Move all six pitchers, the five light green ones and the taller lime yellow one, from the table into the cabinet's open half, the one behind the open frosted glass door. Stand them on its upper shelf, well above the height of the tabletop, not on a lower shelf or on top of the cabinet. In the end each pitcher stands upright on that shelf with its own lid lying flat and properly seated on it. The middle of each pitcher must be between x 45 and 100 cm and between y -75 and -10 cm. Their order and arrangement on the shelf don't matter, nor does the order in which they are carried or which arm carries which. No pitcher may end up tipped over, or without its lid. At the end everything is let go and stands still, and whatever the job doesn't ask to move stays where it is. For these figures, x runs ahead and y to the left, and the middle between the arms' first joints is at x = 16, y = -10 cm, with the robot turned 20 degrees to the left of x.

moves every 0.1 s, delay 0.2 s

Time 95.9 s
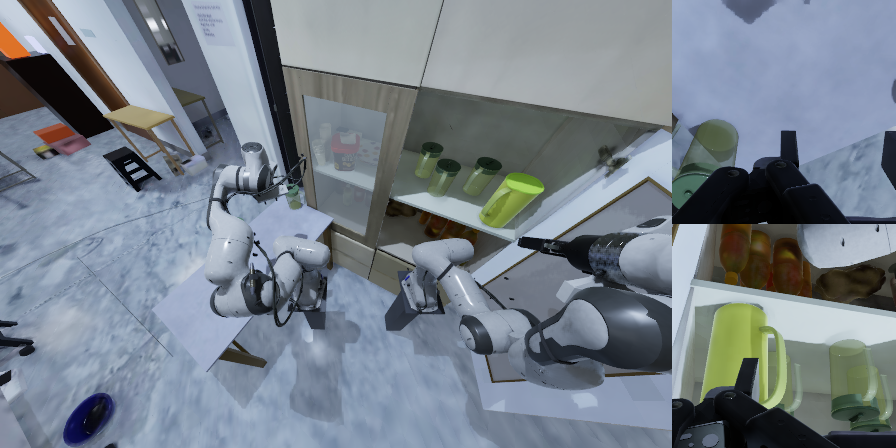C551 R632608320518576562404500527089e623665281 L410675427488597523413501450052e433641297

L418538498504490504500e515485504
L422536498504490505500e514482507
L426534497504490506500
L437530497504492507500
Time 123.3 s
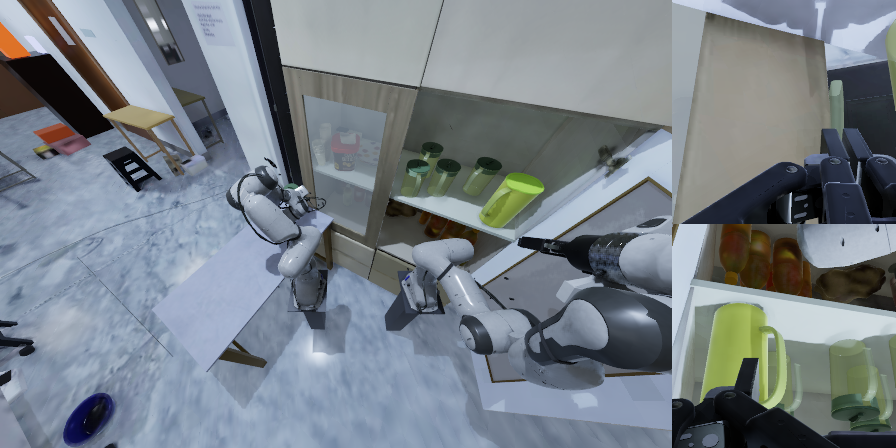C551 R632608320518576562404500527089e623665281 L440747510513572568402500519008e415627400

L499490495
L499480490
L498467482500501500493
L497459475
L496461475500503502493
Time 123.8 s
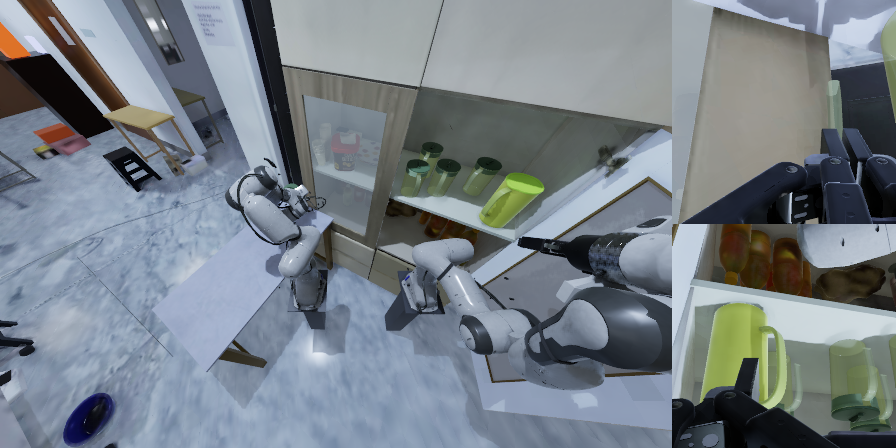C551 R632608320518576562404500527089e623665281 L441745509514572568402501519007e416625397

L496468477500503502493
L497480485500502502493
L498487494
L500491501
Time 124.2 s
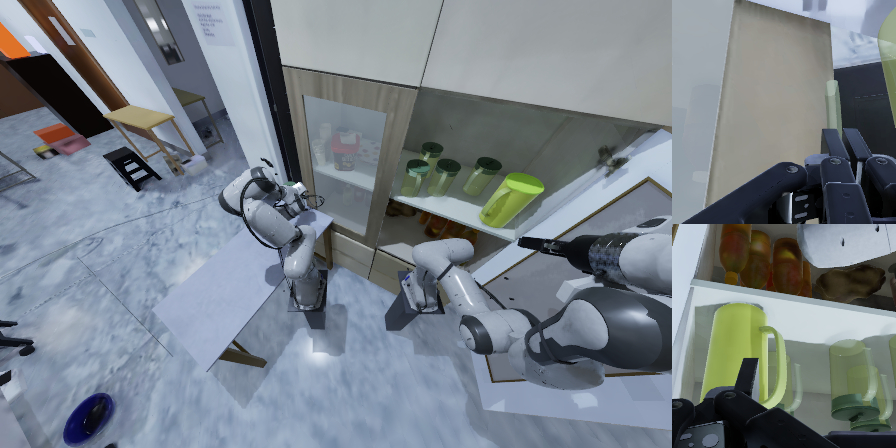C551 R632608320518576562404500527089e623665281 L441735502516573567402502521007e418618386

L501491505503501501493
L500491507503501501493
L499491508503501501493
L498492508503500501493
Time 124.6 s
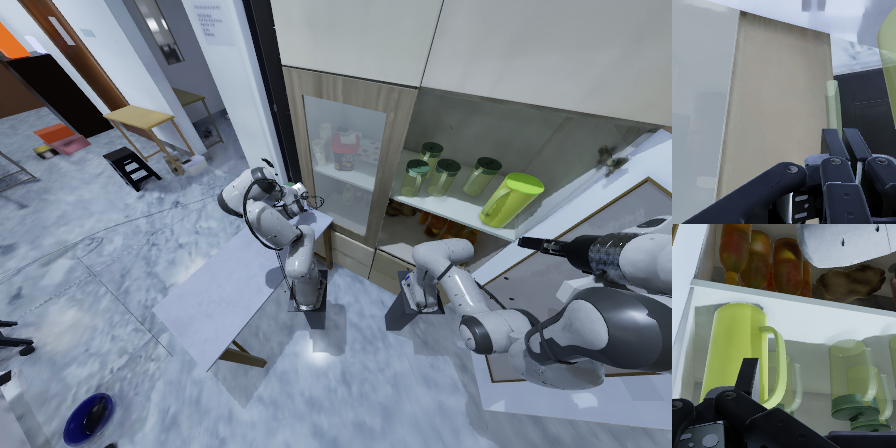C551 R632608320518576562404500527089e623665281 L441735499516574566402502522007e419616383

L497493507
L498494506
L498495505
L499497503
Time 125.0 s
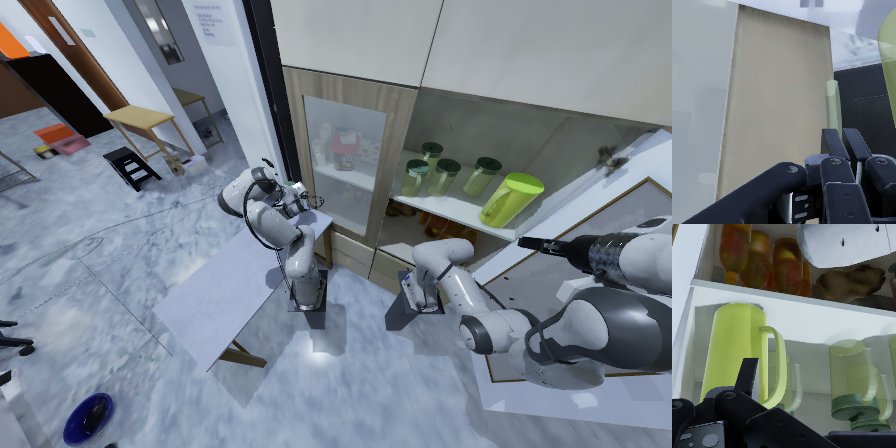C551 R632608320518576562404500527089e623665281 L441733500516573567403501523007e420616383

L500499502
hold
hold
hold
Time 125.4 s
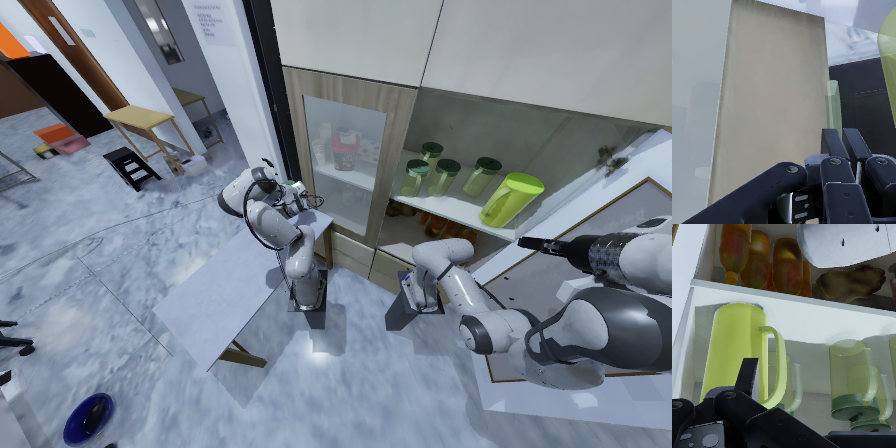C551 R632608320518576562404500527089e623665281 L440732501515572568402500522007e420616383

hold
hold
hold
hold
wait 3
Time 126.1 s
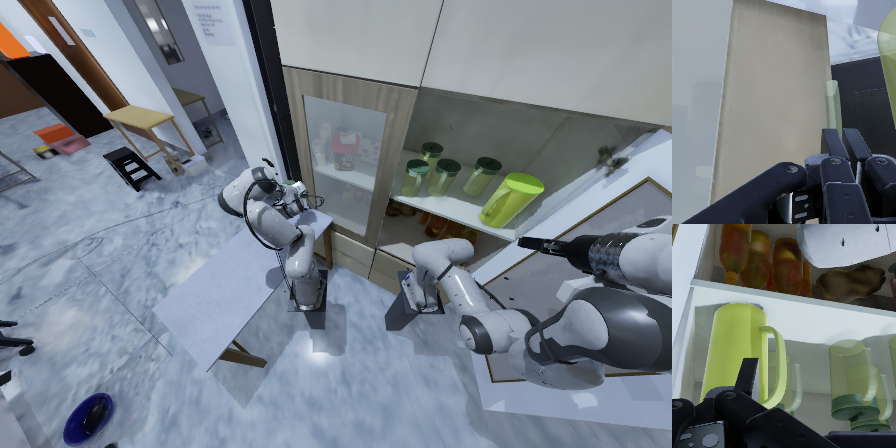C551 R632608320518576562404500527089e623665281 L440732501515572568403500522007e420616382

L500495495500501500493
L502489491500502500493
L505478483500505500493
L507472474499507500493
L511465465498510500493
L514460459498513501493
L525450452498517501493
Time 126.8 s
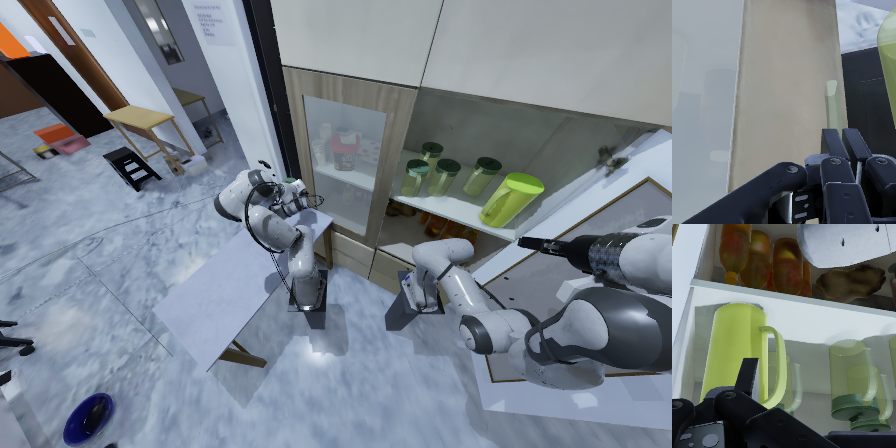C551 R632608320518576562404500527089e623665281 L443725499519571568404500526007e420614374

L533440448499521500493
L542431445501523500493
L547425443503524499493
L554425441504524499493
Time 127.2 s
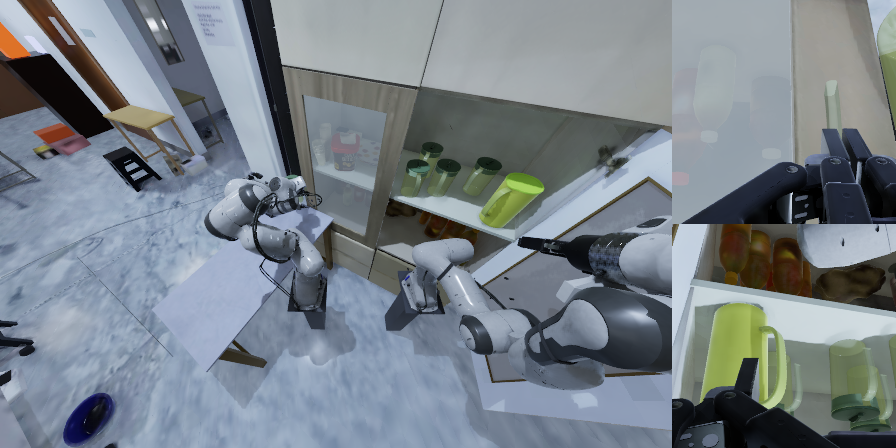C551 R632608320518576562404500527089e623665281 L450712487527574562409499541007e420613351

L558428438504524499493
L561434437503522499493
L562439436503520500493
L564444436502518500493
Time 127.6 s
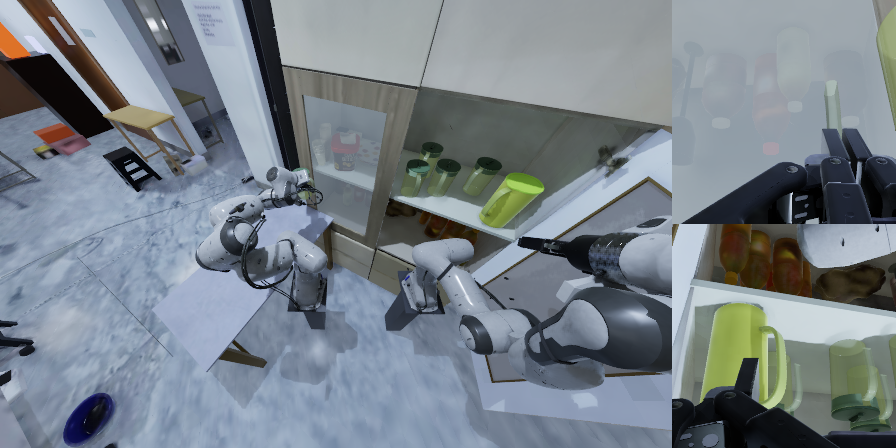C551 R632608320518576562404500527089e623665281 L468689472542573554422499563007e415626326

L567448436502516500493
L570452436501515500493
L571456435500515500493
L571461435500514500493
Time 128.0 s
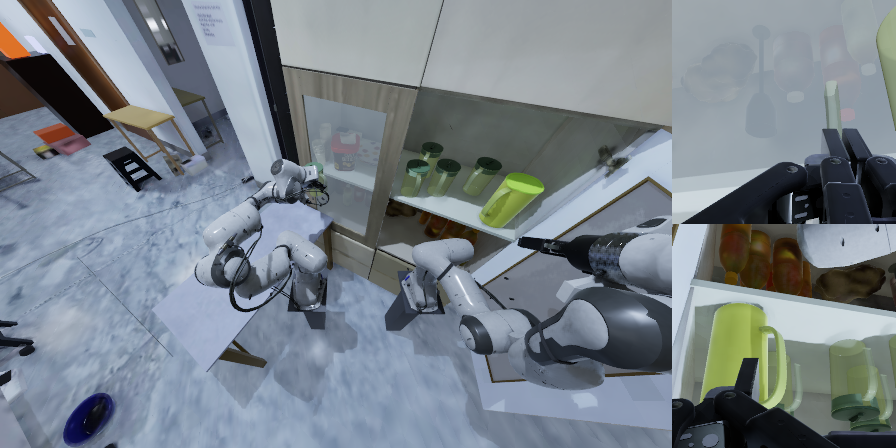C551 R632608320518576562404500527089e623665281 L488673456550572549433496574007e409638317

L571463435500514500493
L570467435499513501493
L569469435499513502493
L568471435499512503493
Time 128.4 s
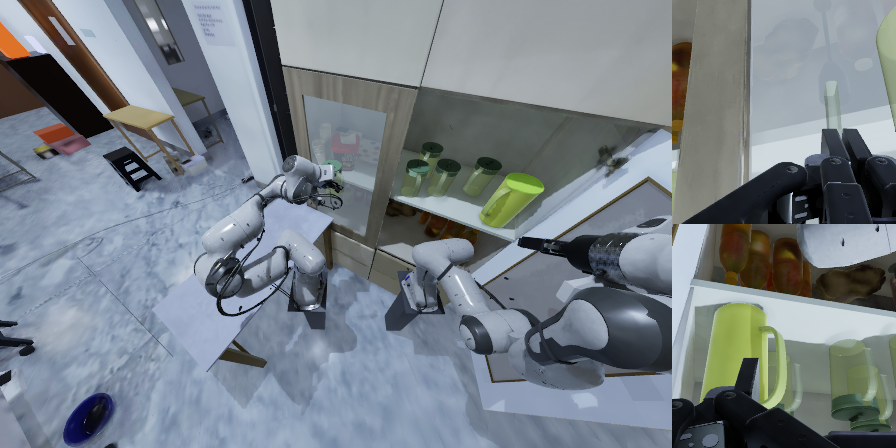C551 R632608320518576562404500527089e623665281 L511662439557570543444495582007e404643319

L568472436499512503493
L569476438499512503493
L572479440499512504493
L576482443499512504493
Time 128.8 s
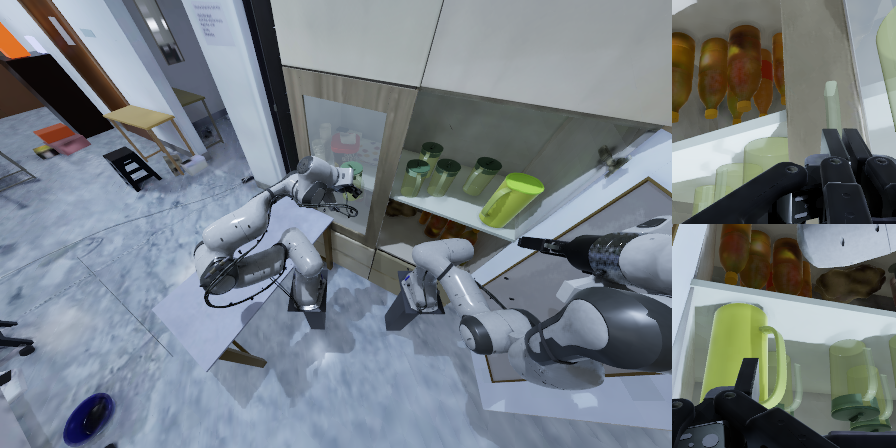C551 R632608320518576562404500527089e623665281 L532653420562569536454495589007e401640327

L581483445499512504493
L586486449499512504493
L590488453499512504493
L594491459499512504493
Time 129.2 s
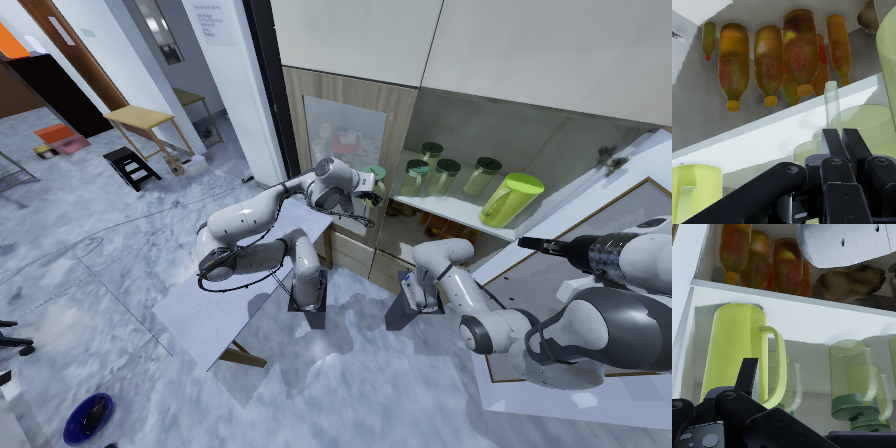C551 R632608320518576562404500527089e623665281 L550648404566569530464494593007e404632335

L598493464499512504493e579438526
L603496473499512504493e589442527
L606498480499512503493
L609500491499512503493
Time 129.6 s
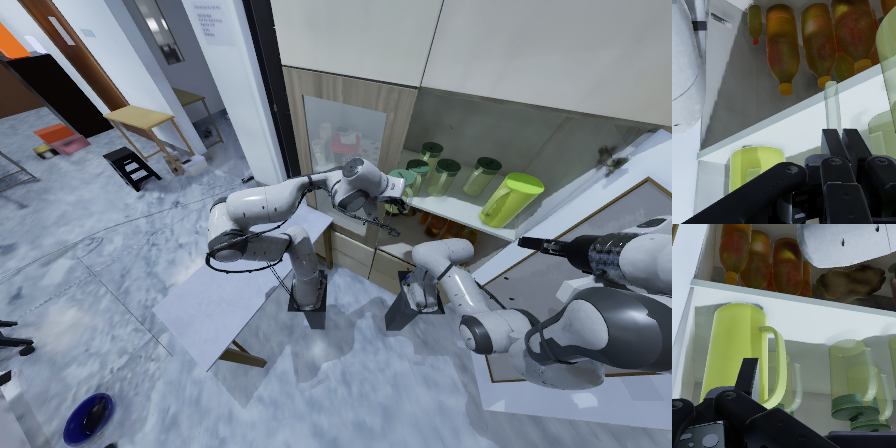C551 R632608320518576562404500527089e623665281 L578644390568570521477493597007e422615345

L610502498500513503493
L609503507500512503493
L609503512500512502493
L603503517500511502493
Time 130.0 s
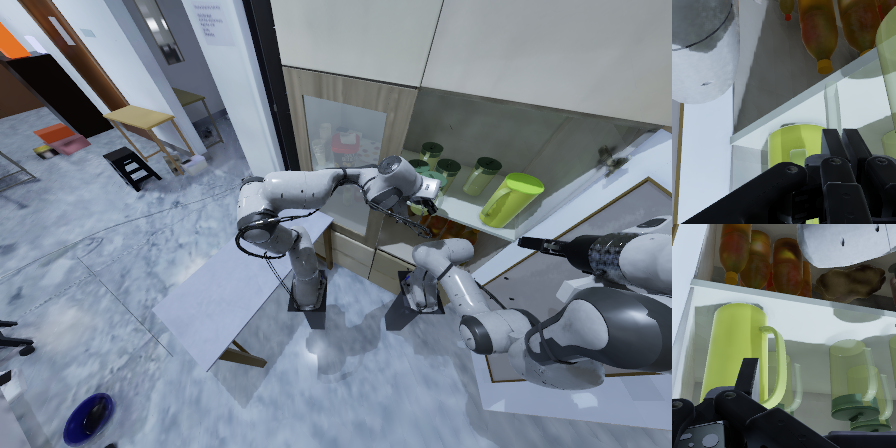C551 R632608320518576562404500527089e623665281 L602644388569571515485493599007e443604352

L597503520500510501493
L586503522500509501493
L576503522499508501493
L561507520499506501493
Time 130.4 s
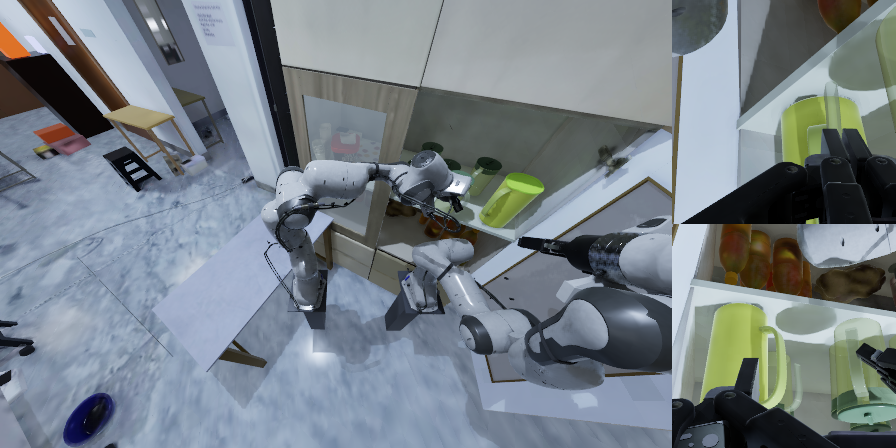C551 R632608320518576562404500527089e623665281 L632646393570571509494493600007e472603362

L549511518499505501493
L532519513500504502493
L520524509500504502493
L511521505500503501493
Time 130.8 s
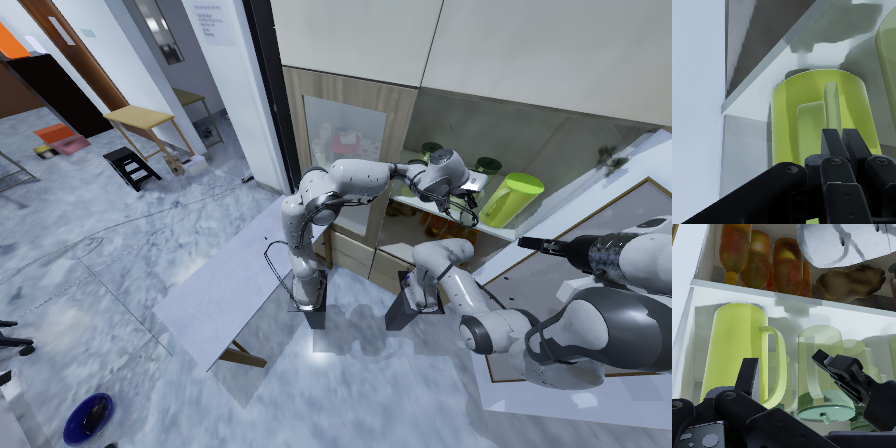C551 R632608320518576562404500527089e623665281 L646650398570571508496493600007e486606367

L506516504
L503508503
L501504502
L500501502
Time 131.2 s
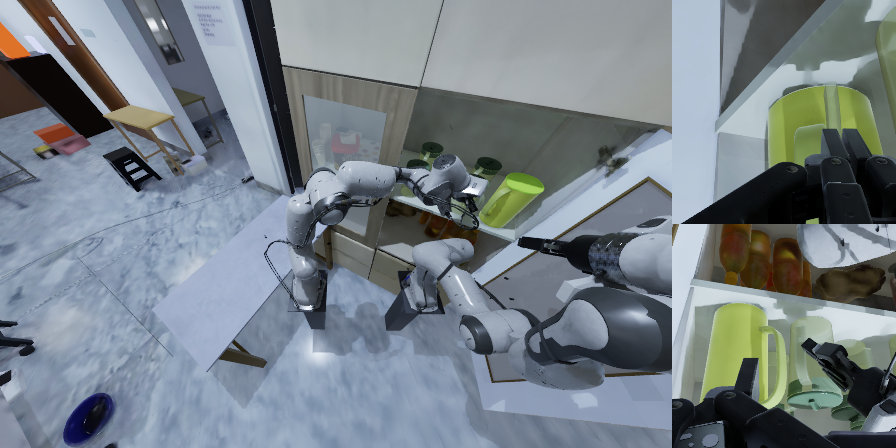C551 R632608320518576562404500527089e623665281 L650657399569572507497493600007e491608369

L499501501
L499501502
L499501502
L499501502
L499502502
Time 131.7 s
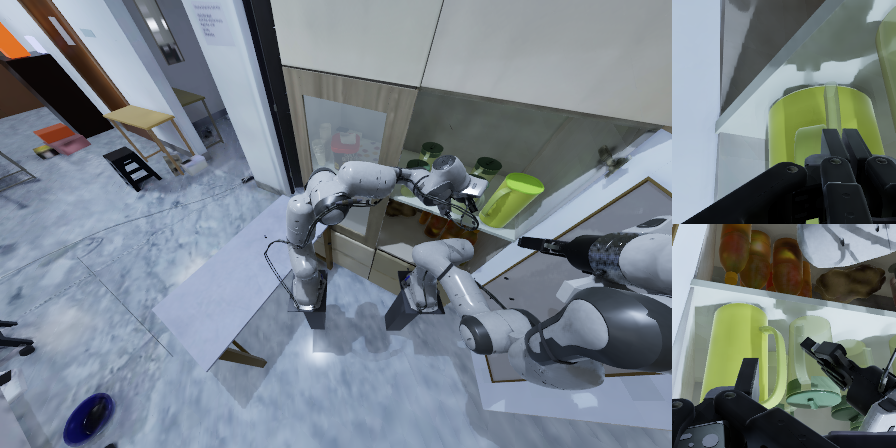C551 R632608320518576562404500527089e623665281 L650657399569572506498493600007e492608369

L499502502
L499501502
L499501502
hold
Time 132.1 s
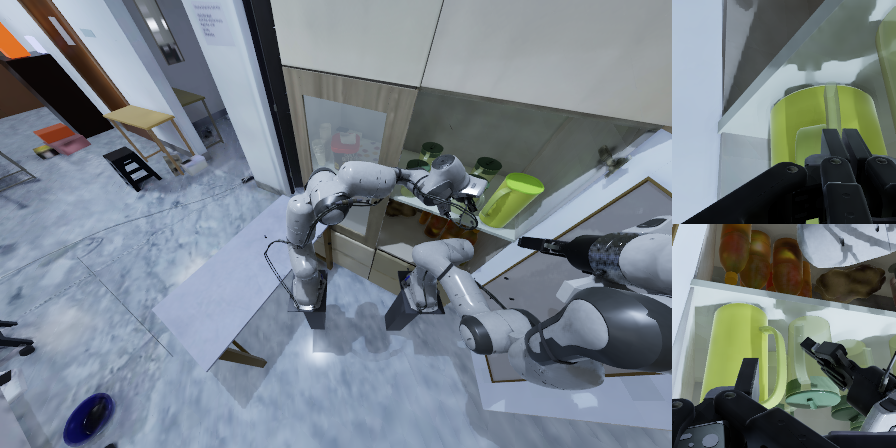C551 R632608320518576562404500527089e623665281 L650657400570571506499493600007e492608369

hold
hold
hold
hold
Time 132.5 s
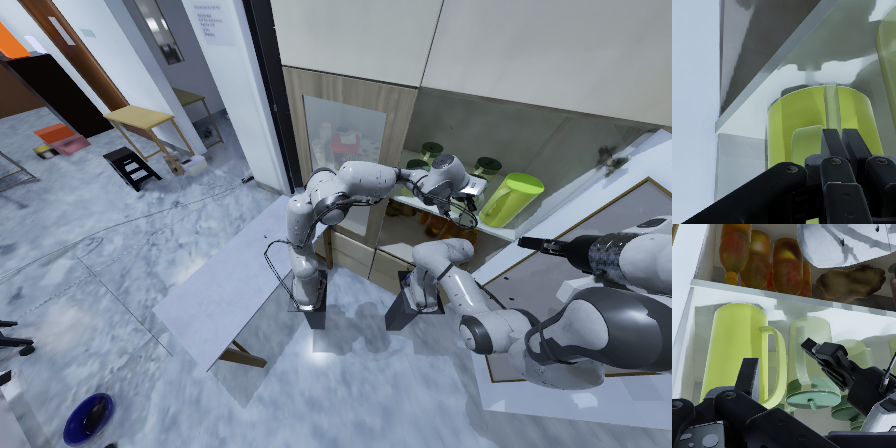C551 R632608320518576562404500527089e623665281 L650657400570571506499493600007e492608369

L499501499499500501514
L499501499499500501513
L499501499499500501513
hold
L499501498
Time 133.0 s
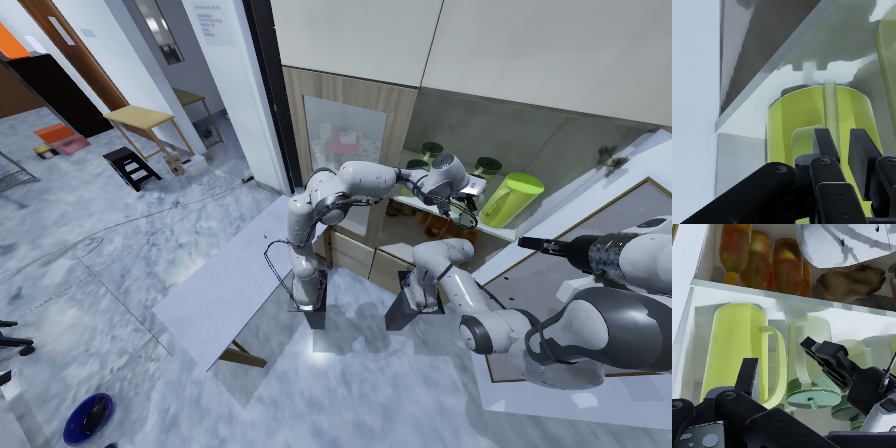C551 R632608320518576562404500527089e623665281 L650657400570571506499493600020e492608369

L500501498
hold
hold
hold
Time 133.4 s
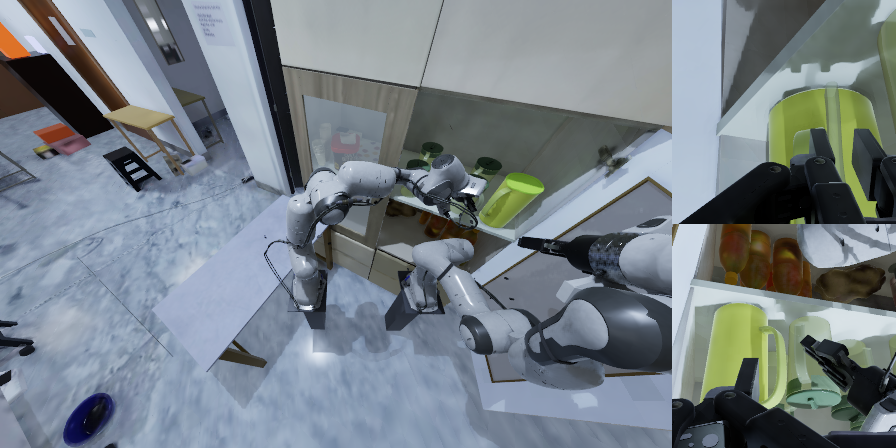C551 R632608320518576562404500527089e623665281 L650657400569572505499493600020e492608369

hold
hold
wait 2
L494493500
L488487499
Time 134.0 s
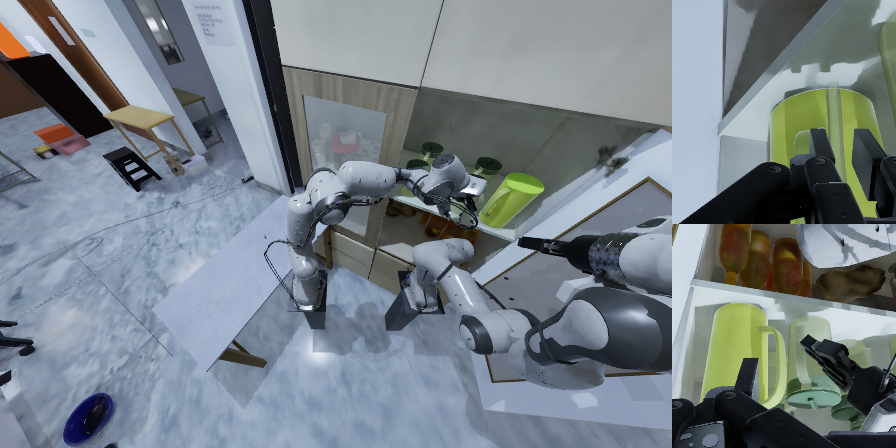C551 R632608320518576562404500527089e623665281 L650657400569572505500493600020e492608369

L475477495
L464469491
L452466480499500500500
L444469470497500500500
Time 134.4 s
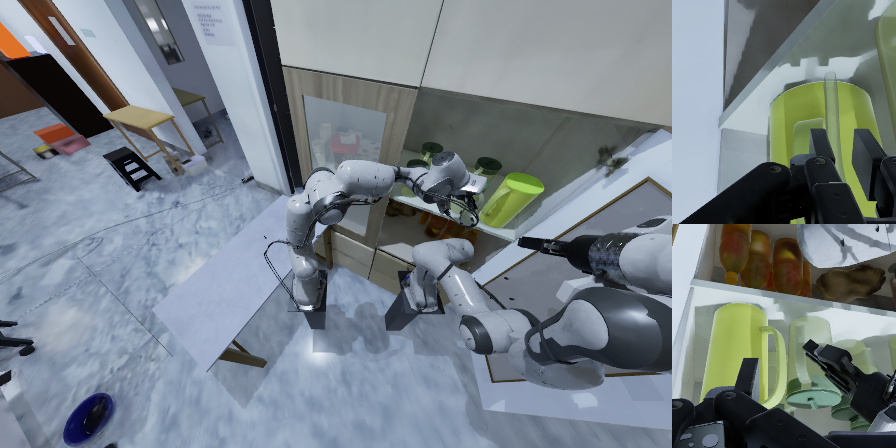C551 R632608320518576562404500527089e623665281 L648651399569572505500494600020e488606368

L442477463496500501540
L444485459496499501540
L453493465496498501537
L461499471496498501529
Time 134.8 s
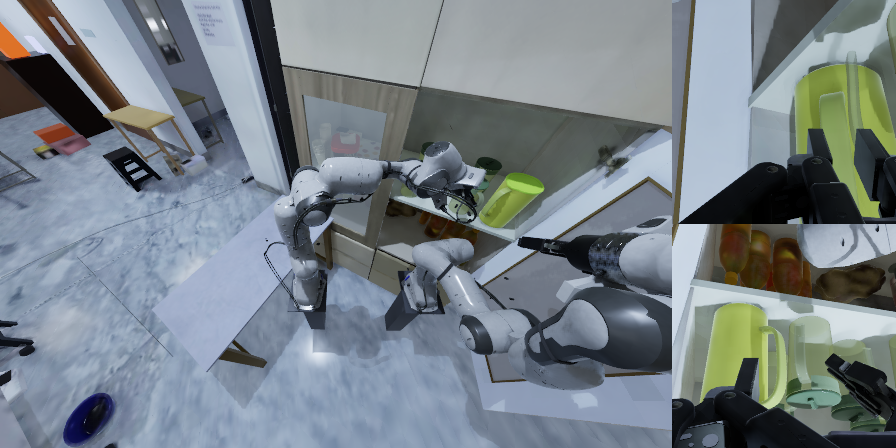C551 R632608320518576562404500527089e623665281 L636641390570572501501497600032e477603364

L473504482497498500520
L481506491498498500511
L488507497
L491507498
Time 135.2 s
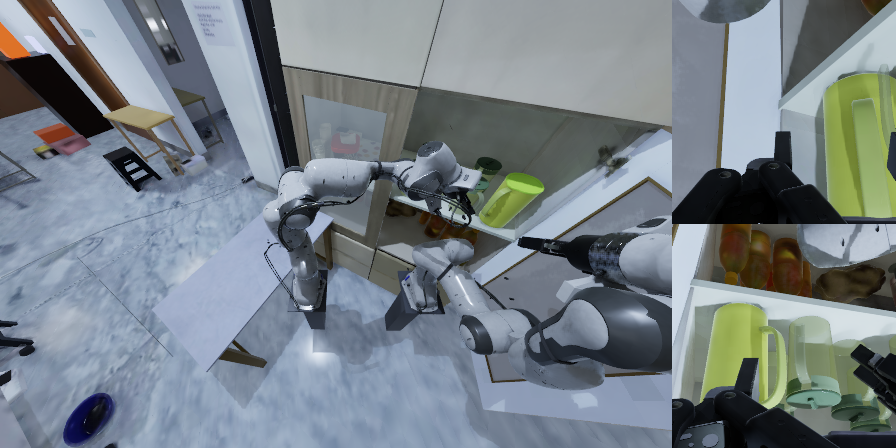C551 R632608320518576562404500527089e623665281 L628639383569572500501499600061e468602361

L493505499
L493504499
L494502499
L496501500
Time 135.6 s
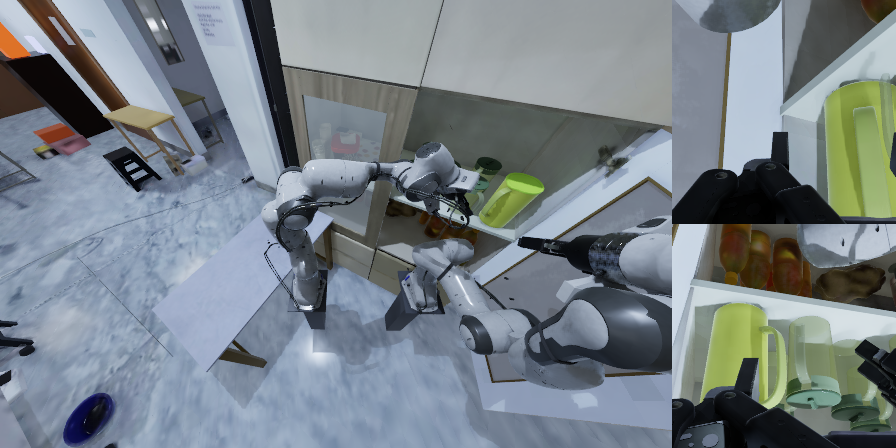C551 R632608320518576562404500527089e623665281 L627640382569573500501500600061e467602360

L498500501
hold
hold
hold
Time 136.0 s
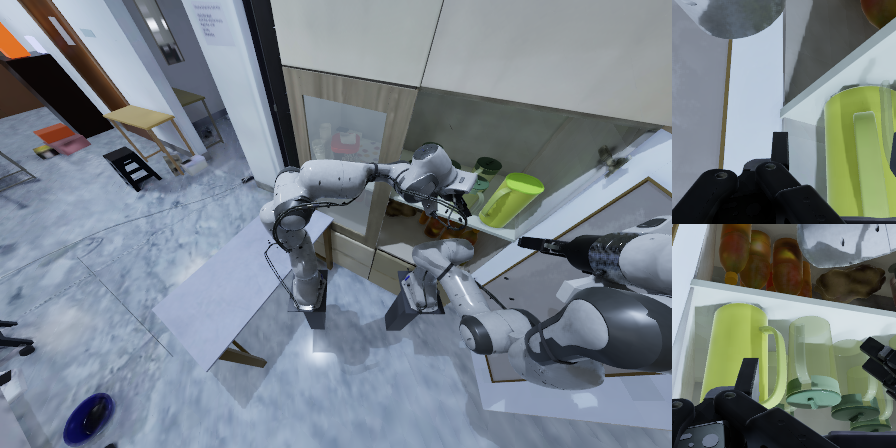C551 R632608320518576562404500527089e623665281 L626640382569572500500500600061e466602360

hold
hold
hold
hold
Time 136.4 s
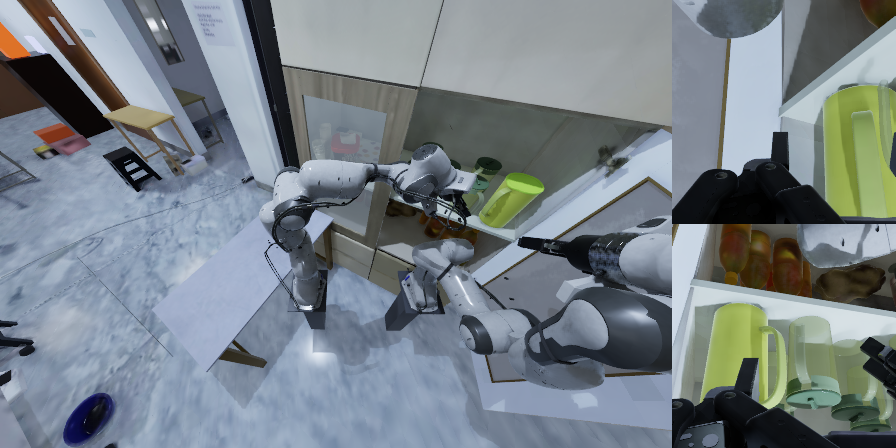C551 R632608320518576562404500527089e623665281 L626640382570572500499500600061e465601360

hold
hold
hold
hold
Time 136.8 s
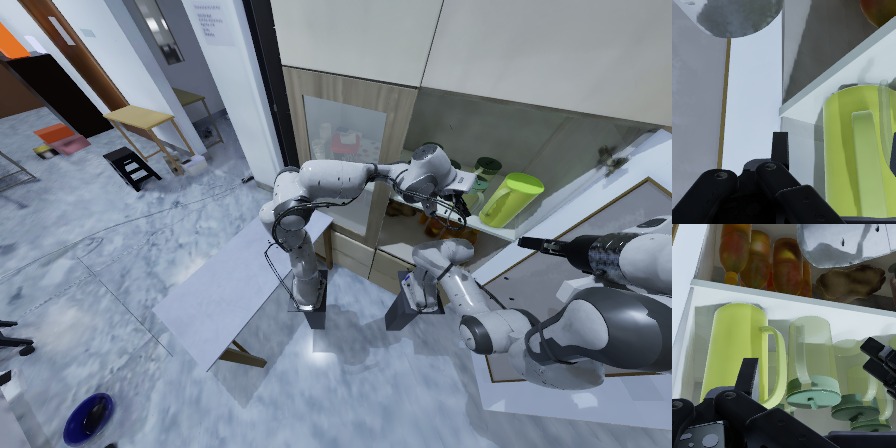C551 R632608320518576562404500527089e623665281 L626640382570572500499500600061e465601360

hold
hold
hold
hold
